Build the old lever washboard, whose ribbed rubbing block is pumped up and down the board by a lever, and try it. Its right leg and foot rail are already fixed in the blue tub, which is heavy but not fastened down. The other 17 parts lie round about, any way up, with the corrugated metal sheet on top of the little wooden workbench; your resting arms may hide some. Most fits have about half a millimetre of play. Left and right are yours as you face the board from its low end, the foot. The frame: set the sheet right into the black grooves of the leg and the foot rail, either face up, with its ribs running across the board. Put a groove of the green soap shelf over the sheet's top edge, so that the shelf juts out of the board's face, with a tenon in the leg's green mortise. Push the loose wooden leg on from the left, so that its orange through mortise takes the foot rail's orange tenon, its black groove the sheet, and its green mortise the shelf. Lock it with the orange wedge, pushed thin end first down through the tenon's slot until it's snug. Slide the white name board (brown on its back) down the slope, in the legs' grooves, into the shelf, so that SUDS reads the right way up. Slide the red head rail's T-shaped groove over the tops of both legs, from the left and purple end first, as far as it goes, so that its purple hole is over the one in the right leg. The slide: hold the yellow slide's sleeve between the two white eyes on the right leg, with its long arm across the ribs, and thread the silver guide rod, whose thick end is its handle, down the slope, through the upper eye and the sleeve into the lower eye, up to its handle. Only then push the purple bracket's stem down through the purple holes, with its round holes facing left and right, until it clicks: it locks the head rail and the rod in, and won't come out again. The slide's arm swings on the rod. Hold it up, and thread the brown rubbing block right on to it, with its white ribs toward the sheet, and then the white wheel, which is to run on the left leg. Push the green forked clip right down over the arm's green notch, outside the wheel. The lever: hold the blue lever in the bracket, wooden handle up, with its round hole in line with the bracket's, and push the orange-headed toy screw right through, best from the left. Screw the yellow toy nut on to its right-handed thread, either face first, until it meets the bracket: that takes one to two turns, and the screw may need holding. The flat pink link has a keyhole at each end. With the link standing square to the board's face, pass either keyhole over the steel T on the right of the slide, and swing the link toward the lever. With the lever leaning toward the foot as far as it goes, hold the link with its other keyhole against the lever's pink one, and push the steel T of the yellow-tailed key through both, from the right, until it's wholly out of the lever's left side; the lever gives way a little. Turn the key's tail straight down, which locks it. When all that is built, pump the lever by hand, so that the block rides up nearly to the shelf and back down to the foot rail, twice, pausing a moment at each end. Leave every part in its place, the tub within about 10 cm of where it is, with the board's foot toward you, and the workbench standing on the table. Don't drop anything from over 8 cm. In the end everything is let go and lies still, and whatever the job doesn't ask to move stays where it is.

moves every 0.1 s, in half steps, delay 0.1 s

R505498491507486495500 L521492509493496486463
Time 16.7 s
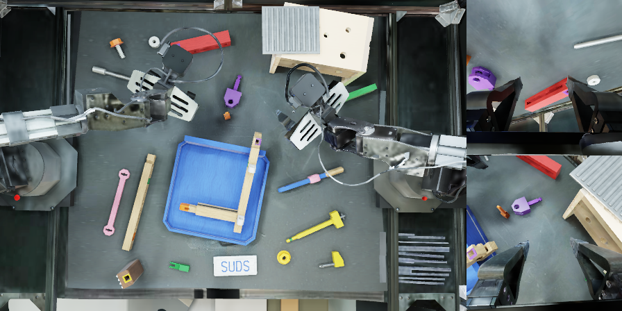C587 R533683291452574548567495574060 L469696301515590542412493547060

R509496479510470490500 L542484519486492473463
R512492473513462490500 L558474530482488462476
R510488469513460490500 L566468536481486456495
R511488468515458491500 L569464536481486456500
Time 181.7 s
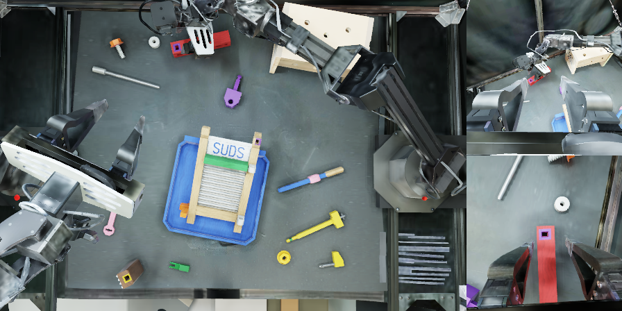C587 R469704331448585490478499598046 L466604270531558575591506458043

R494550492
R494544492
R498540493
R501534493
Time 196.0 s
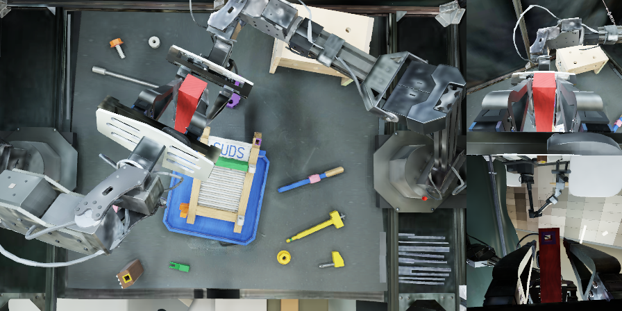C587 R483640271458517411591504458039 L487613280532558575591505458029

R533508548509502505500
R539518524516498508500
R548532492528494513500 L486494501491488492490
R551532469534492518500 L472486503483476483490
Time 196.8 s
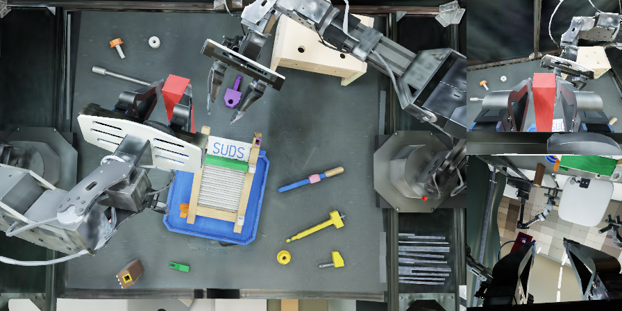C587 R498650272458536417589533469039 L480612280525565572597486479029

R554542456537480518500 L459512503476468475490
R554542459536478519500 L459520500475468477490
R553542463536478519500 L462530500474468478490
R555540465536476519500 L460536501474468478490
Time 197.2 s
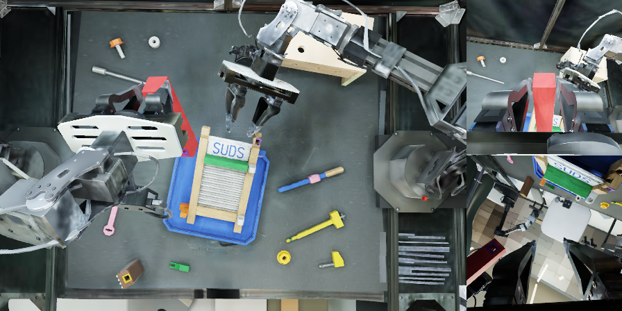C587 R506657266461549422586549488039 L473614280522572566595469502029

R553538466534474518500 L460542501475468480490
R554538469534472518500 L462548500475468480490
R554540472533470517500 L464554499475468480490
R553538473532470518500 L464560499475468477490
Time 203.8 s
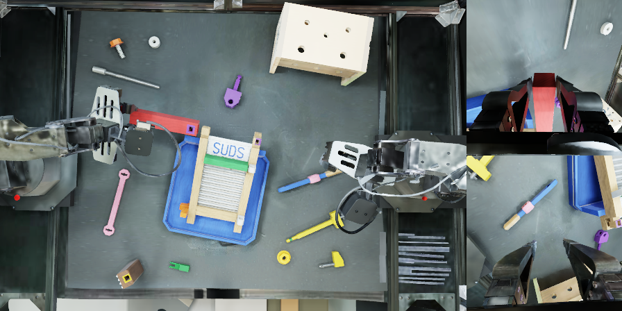C587 R554679255470595496408472526039 L447685282530590531518463591029

R495488488518462512500
R496492492512476507500
R496494492512478507500
R498494490514474509500
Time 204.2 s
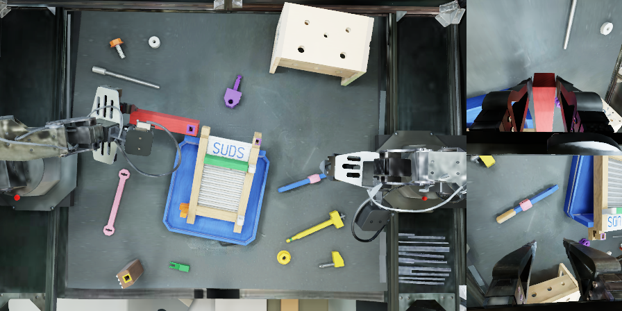C587 R554677253465594498406465505039 L447685282530590531518463591029

R496494492512476507500
R497496495506488505500
hold
hold
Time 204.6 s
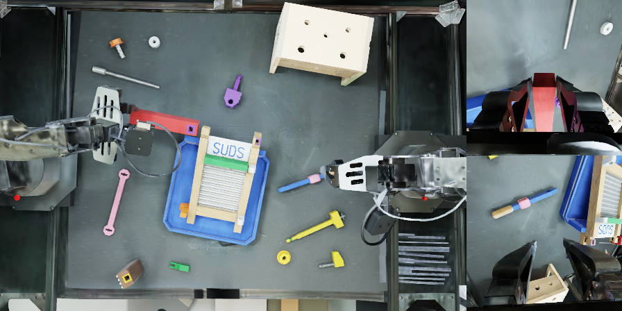C587 R554676252462592499408462493039 L447685282530590531518463591029

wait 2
L507500498
L513502497498500499490
L513504497496500499490
L508504496
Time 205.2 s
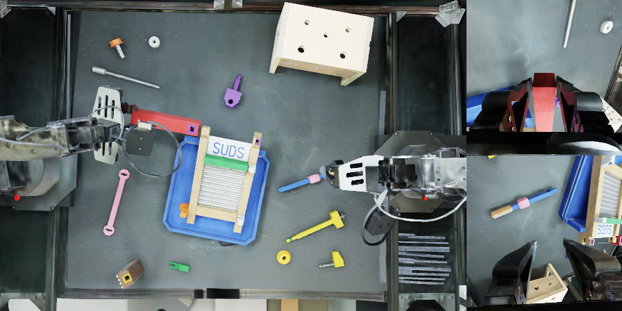C587 R553676252462592499408462492039 L449685281531590530518463591029

L503504497
hold
hold
hold
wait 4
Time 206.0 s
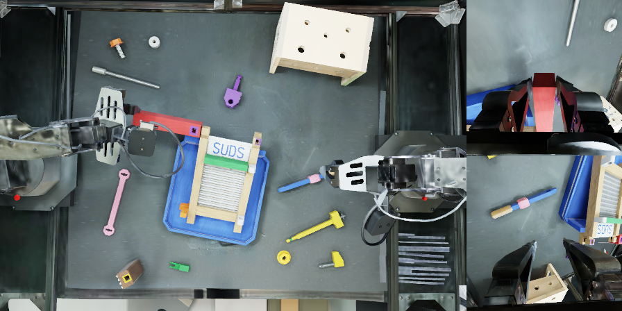C587 R553676252462592499408462493039 L449686281531591529518464592029

L504500501
L507500501
L508498499
L508498499
L513498497
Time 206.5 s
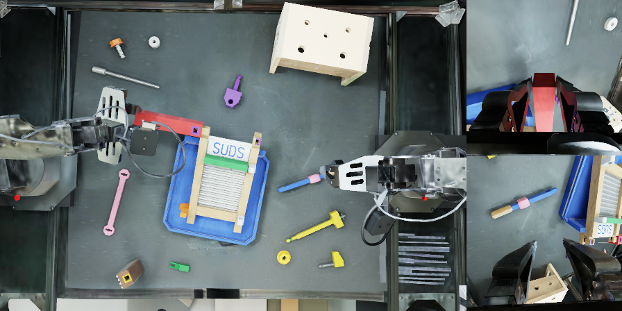C587 R553676252462592499408462493039 L450686281531591529518464592029

L517500495
L518498494
L521496494
L519496495
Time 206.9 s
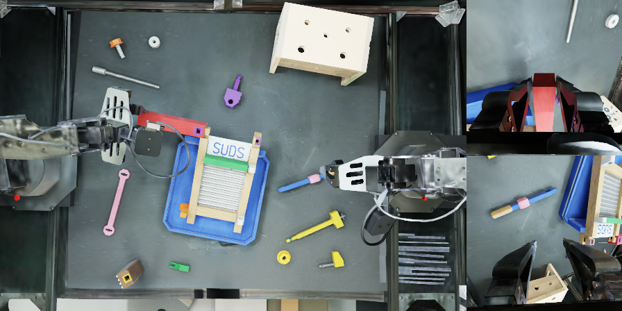C587 R553676252462592499408462493039 L452686281530591529519465592029

L518496497
L517496495
L519496495
L518498494
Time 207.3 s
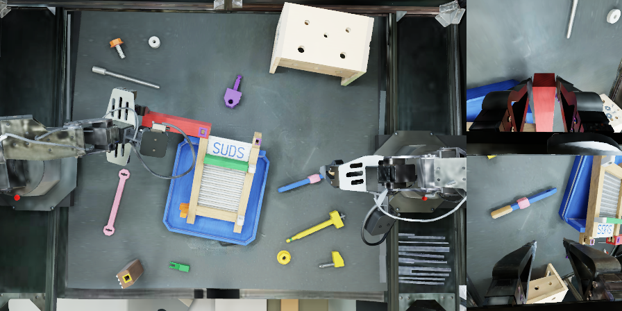C587 R553676252462592499408462493039 L455686280530591529519465592029

L518496494
L518496494
L517496495
L519496495
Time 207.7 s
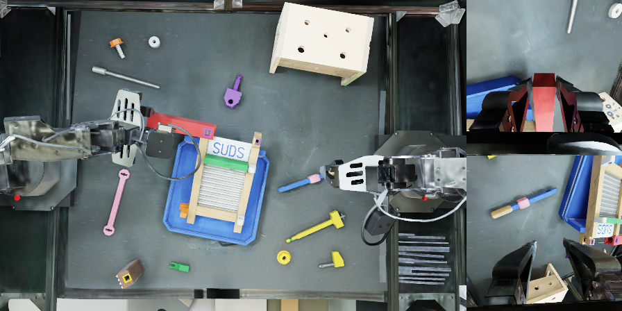C587 R553676252462592499408462493039 L457686280530591529519465592029

L519496495
L517496495
L517496495
L517496495
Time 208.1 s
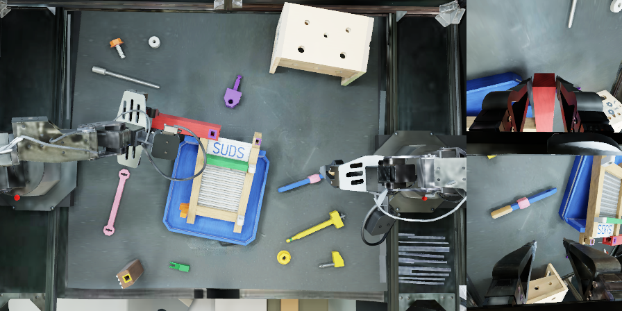C587 R553676252462592499408462493039 L460686279531591529519464592029

L517496495
L517496495
L518496494
L517496495
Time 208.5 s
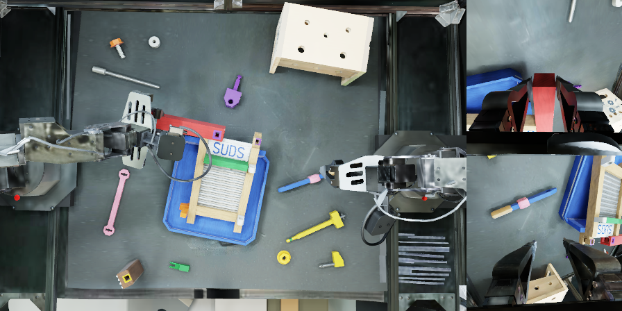C587 R553676252462592499408462493039 L463686279531591529519464592029

L517496495
L517496495
L515496494
L517496495
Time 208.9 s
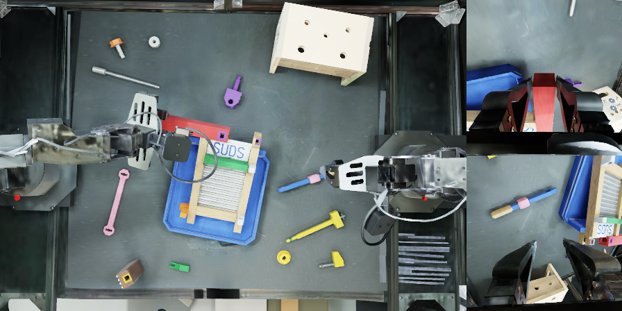C587 R553676252462592499408462493039 L465686278531591529519464592029

L517496495
L515496494
L515496494
L517498495
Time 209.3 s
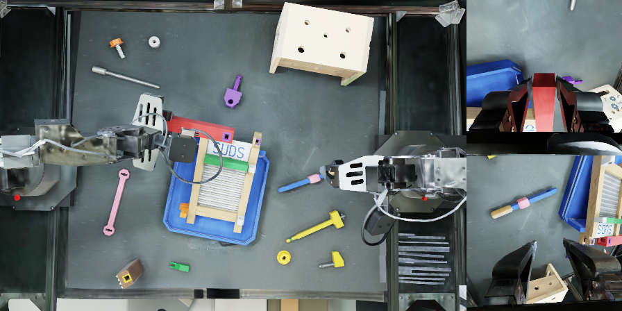C587 R553676252462592499408462493039 L468686278531591529519464592029

L515496494
L515496494
L515496494
L514496496
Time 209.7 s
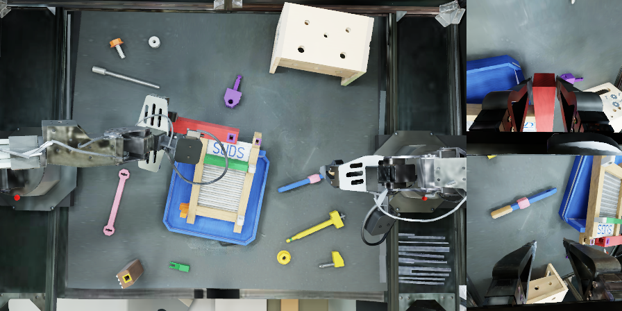C587 R553676252462592499408462493039 L471686277531591529519464592029

L517496495
L518496494
L515496494
L515496494
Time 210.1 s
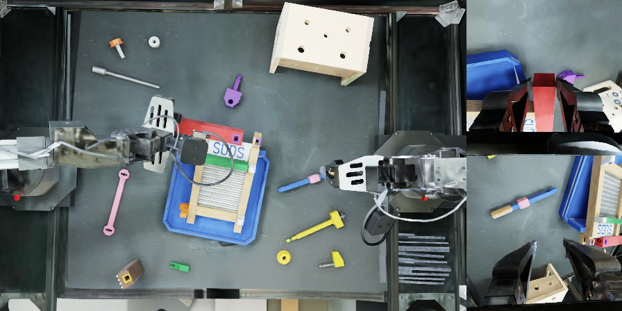C587 R553676252462592499408462493039 L473686277531591529519464592029

L517496495
L515496494
L515496494
L517496495
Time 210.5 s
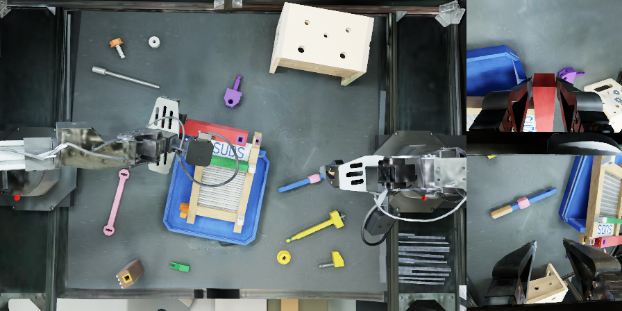C587 R553676252462592499408462493039 L476686276531591529519464592029

L515496494
L500500500
L500500500500500500490
hold
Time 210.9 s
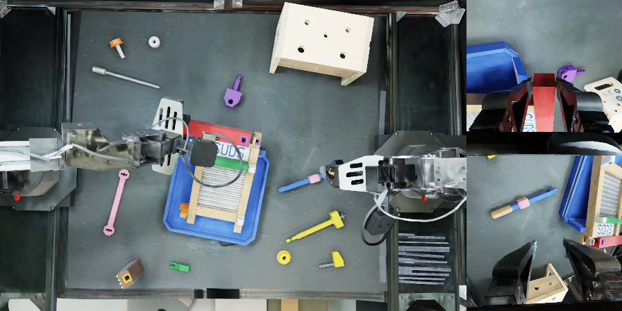C587 R553676252462592499408462493039 L477686276530591529519464592029

hold
L503498500
L507498498
L513498497
L515498497
L513498497
L514500496
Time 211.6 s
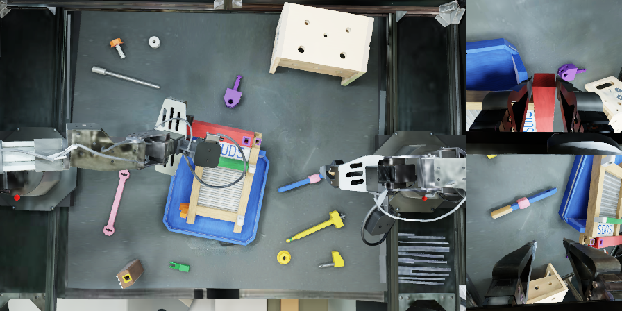C587 R553676252462592499408462493039 L479686276529591529519465592029

L500500500
L500500500500500500490
L498500499
L496500499
hold
L501498498
L505496497
L511498496
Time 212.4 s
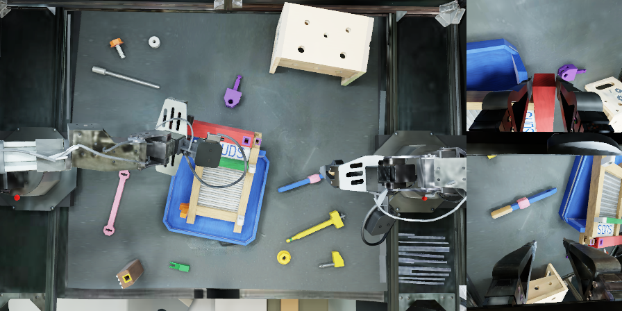C587 R553676252462592499408462493039 L478686276529591529519465592029

L515498494
L517498495
L500500500500500500490
L500500500
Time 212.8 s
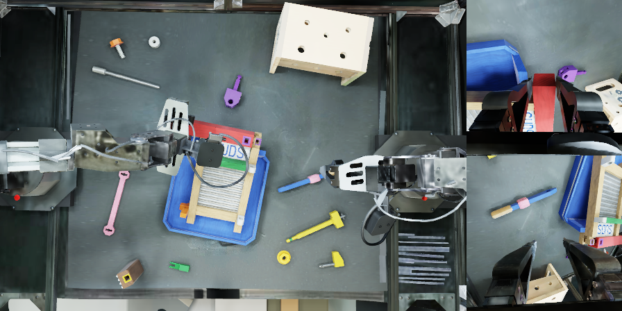C587 R553676252462592499408462493039 L479686276527592530519465592029

L500500500
L498500499
L497498500
L496496499
L496496499
L493494499
L487494500501500498490
L487496500
L487494500
L488494498
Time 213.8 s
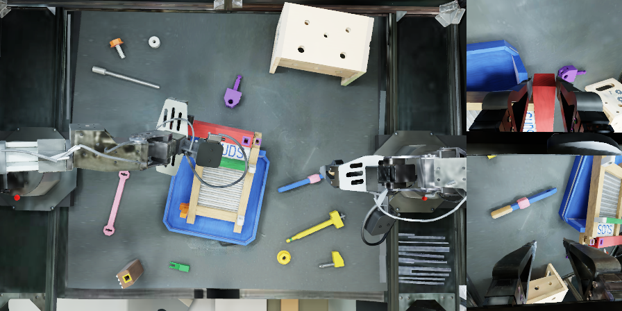C587 R553676252462592499408462493039 L478686276527592530519465592029

L490494500
L490494500
L490496500
L493496499
L496496499
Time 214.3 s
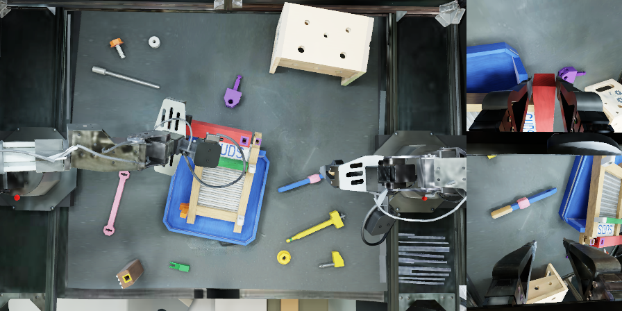C587 R553676252462592499408462493039 L477686276527592530519464591029

L498496499
L501496498
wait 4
L507498498
L513498497
L515498497
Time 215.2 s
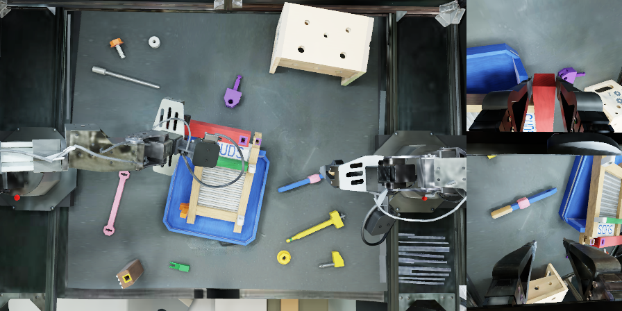C587 R553676252462592499408462493039 L477685276527592530519465592029

L523498498
L527500496
L527500496
L521500496
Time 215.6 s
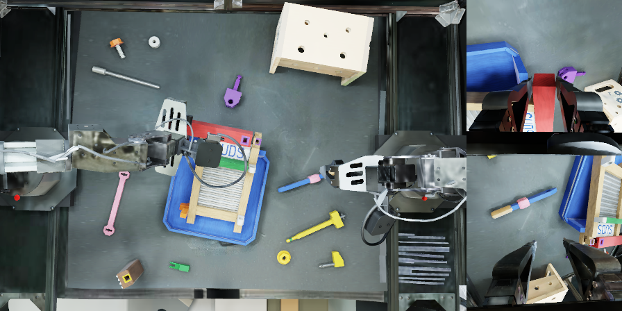C587 R553676252462592499408462493039 L478685276526592530518465592029

L517500498
L514500499
L514502499
L514502499
L500500500500500500490
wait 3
L497502500499500502490
L494502501500498503490
L494502501
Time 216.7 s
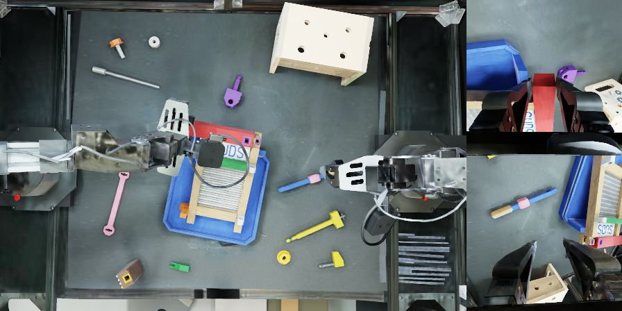C587 R553676252462592499408462493039 L478685276526592530518465592029

L496502499
hold
hold
L504502498
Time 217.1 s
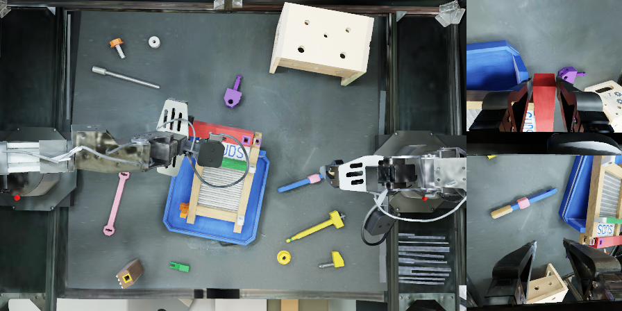C587 R553676252462592499408462493039 L478685276525592530518465592029

L510502498
L514500499
L515504497
L520504498
L521502496
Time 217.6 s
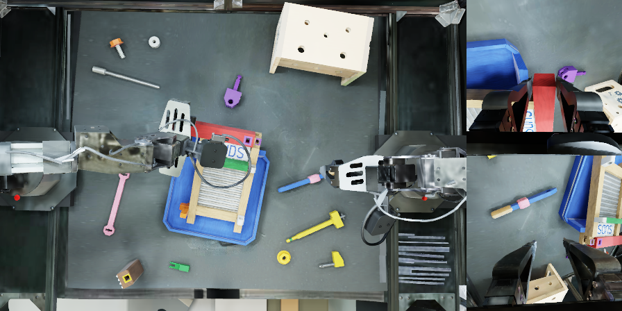C587 R553676252462592499408462493039 L479685275524592531518465592029

L515500497
L508502499
L507502498
L507502498
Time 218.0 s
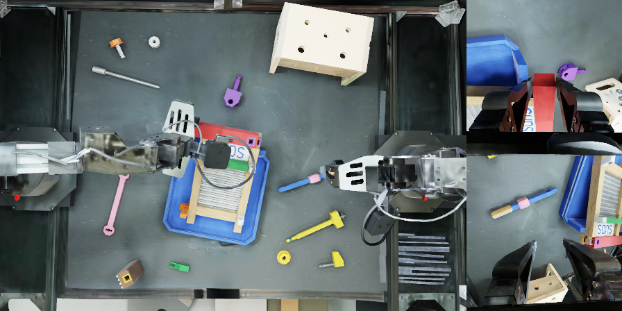C587 R553676252462592499408462493039 L481685275525592530518465592029

L506502499
L506502499
L503502500
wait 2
L501502498499500502514
L500502500499502502507
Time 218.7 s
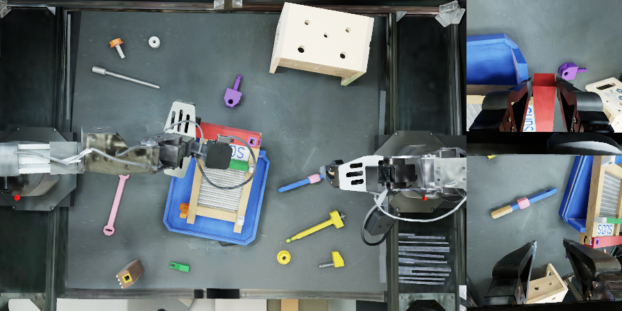C587 R553676252462592499408462493039 L482685275525592530518465592030

L500500500500502500505
L496504502
L495504503
L493504502
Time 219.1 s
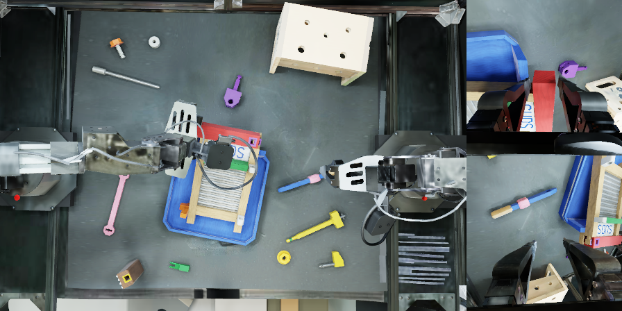C587 R553676252462592499408462493039 L482685275526592530518465592036

L494504501
L494504501
L494504501
hold
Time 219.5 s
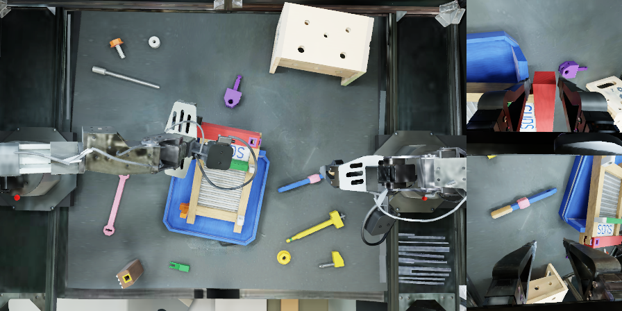C587 R553676252462592499408462493039 L482685275525592530518465592036

hold
hold
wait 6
L485498503
L468498507
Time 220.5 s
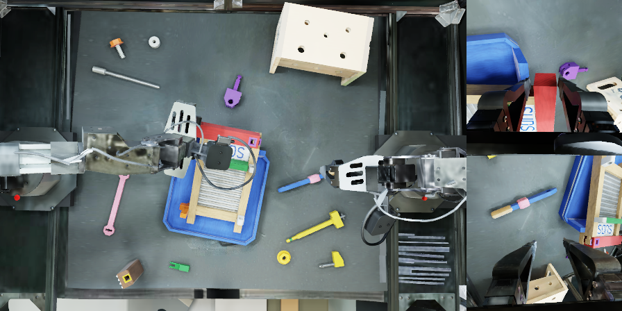C587 R553676252462592499408462493039 L481686275525592530519465592036

L474498507
L476496514
L476496517
L479496516
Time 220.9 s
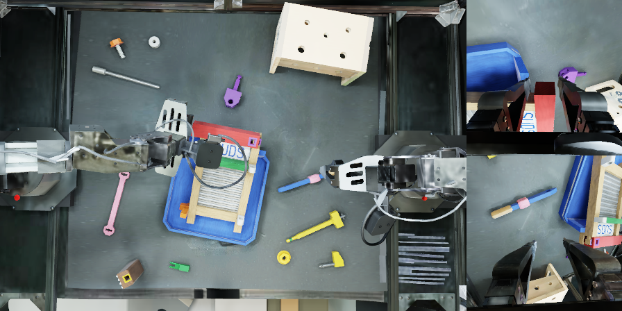C587 R553676252462592499408462493039 L476685276525592530519465592036

L490496515
L501496514
L506494515
L510492516
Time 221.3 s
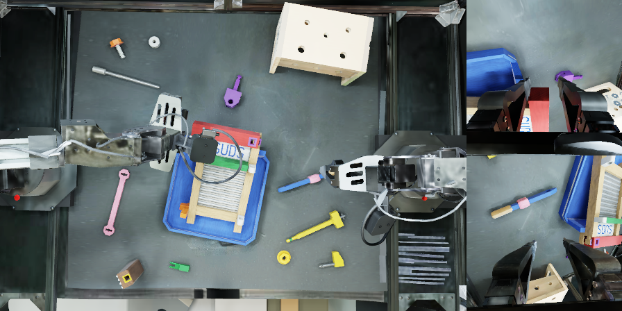C587 R553676252462592499408462493039 L475684278525592530519465592036

L513490516
L514492514
L512496510
L511502506
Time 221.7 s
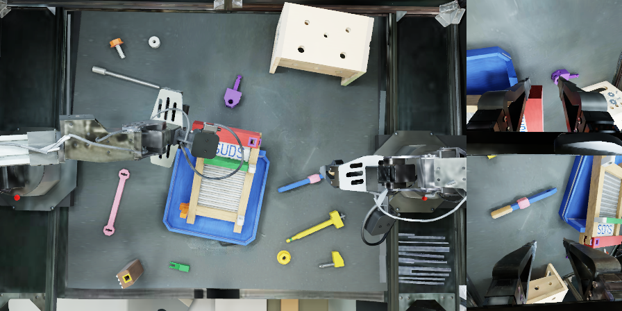C587 R553676252462592499408462493039 L476682280526592530519465592036

L507504504
L507504504
L507502504
L507502504
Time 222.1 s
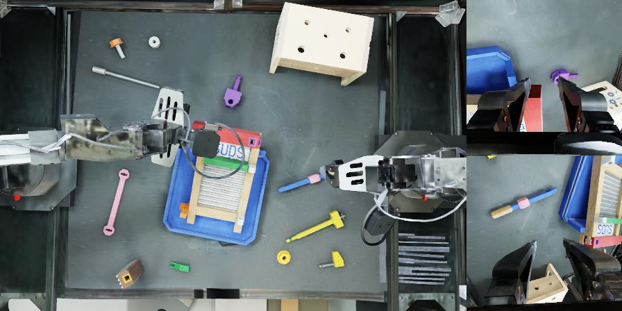C587 R553676252462592499408462493039 L476683280525592530519465592036

L503502503
hold
hold
hold
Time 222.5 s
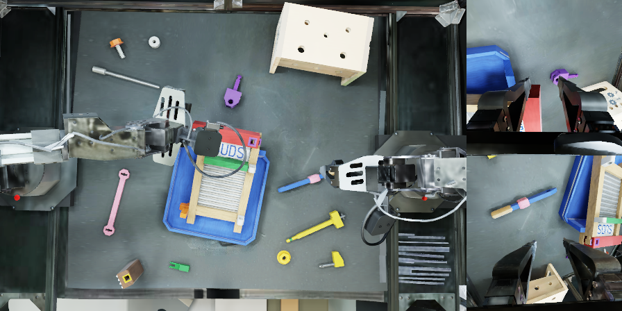C587 R553676252462592499408462493039 L477683281525592530519465592036

hold
L507500498
L513500497
L510500498
L512500495
L515500494
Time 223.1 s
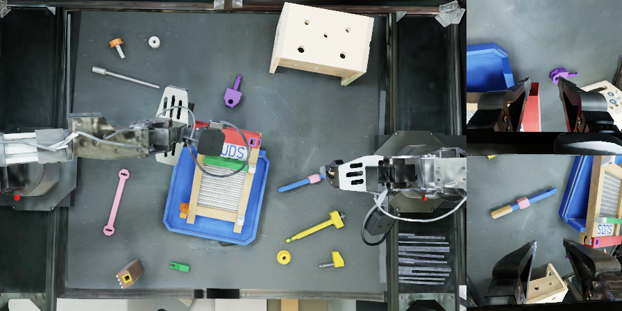C587 R553676252462592499408462493039 L478683281525592530519465592036

L511500493
L512500492
L516500490
L513500490
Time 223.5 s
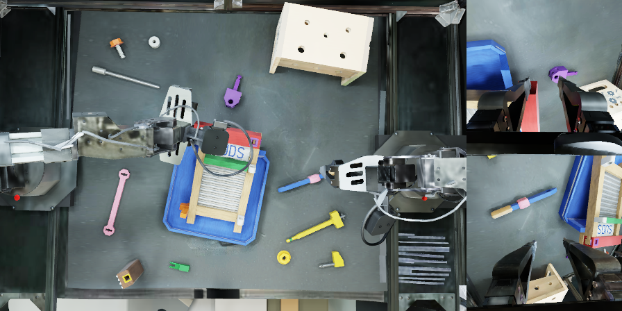C587 R553676252462592499408462493039 L480683281525592530519465592036

L513500490
L514500489
L512500489
L508500491
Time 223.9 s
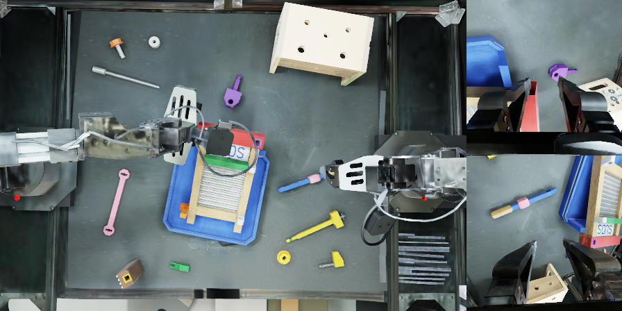C587 R553676252462592499408462493039 L482683281524592530519465592036

L507498488
L506500489
L507498488
L507498488
L506498489
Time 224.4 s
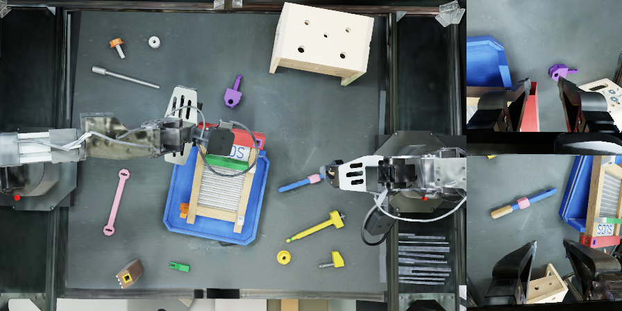C587 R553676252462592499408462493039 L482683281524592530519465592036

L500500500500500500500
L500500500
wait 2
R504510485497516495488 L483484496500498500500
R508520471495532491488 L467468493497496500500
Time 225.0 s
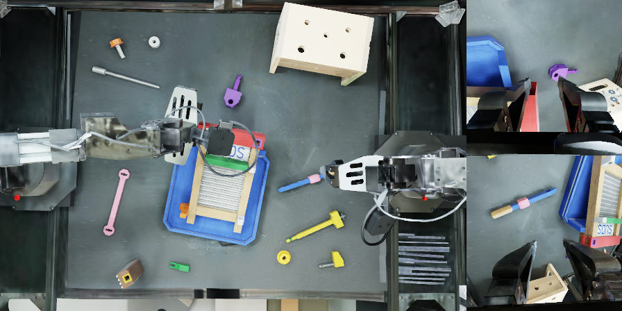C587 R554677252462593500407462497034 L482683281524592530518465592036

R511526458495538488493 L448466497493486499495
R511528455496538486500 L439474502490476500495
R511528458496538486500 L433496512487466500500
R510524459495538488500 L430510523486458499500
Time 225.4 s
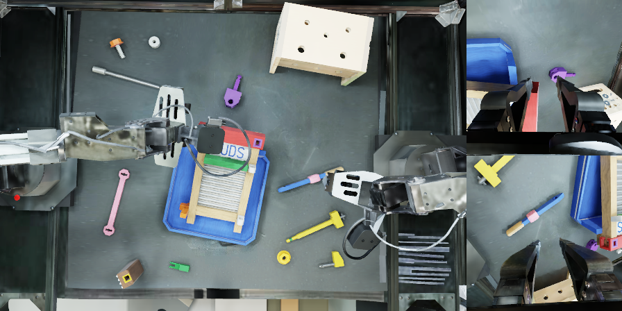C587 R556682244472596504407471523027 L475678280522593528507470595031

R506522458493540489500 L429518527483454499500
R505520455493540489500 L430520526483454499500
R505522455493540489500 L431522524484454500500
R505520455493540489500 L434520524486456499500
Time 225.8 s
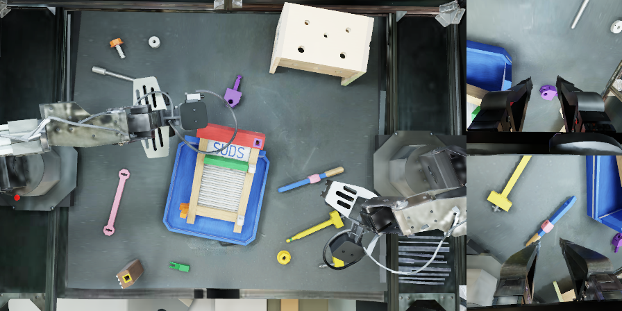C587 R558687236481598506415480548027 L465681283517596524480479596031

R507522454493542489500 L435520522486456499500
R507522454492542488500 L435520522486454499500
R507522454492540488500 L440520520486454499500
R507522454492542488500 L441520519486454499500
